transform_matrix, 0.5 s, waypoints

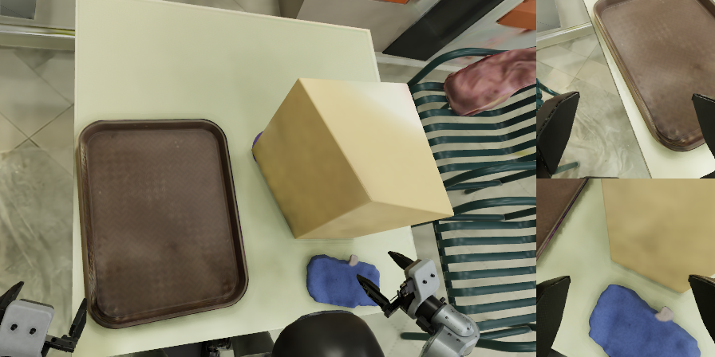R 176 -267 202, 69 36 -63, 46 -89 0, 82. L 154 286 196, 76 -27 -58, -33 -94 1, 82. Camera 136 212 870, 28 -36 -89, -6 -93 35
right matrix: 0.559 0.455 0.693 0.176 0.283 -0.890 0.356 -0.267 0.779 -0.003 -0.627 0.202; gripper: 0.082
left matrix: 0.555 -0.327 0.764 0.154 -0.182 -0.945 -0.273 0.286 0.811 0.012 -0.584 0.196; gripper: 0.082

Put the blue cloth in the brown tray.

right matrix: 0.548 0.724 0.420 0.187 0.724 -0.662 0.195 -0.283 0.419 0.197 -0.886 0.144
